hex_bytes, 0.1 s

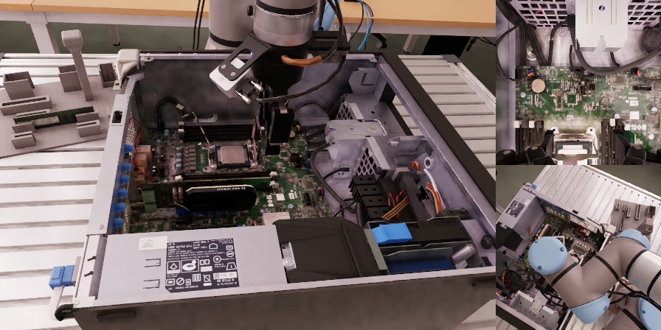R 60 391 451, 0 100 0, 13 0 -99, 68. Camera 474, 5 72 70, 100 -7 0

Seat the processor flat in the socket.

7D18017FE800800800383
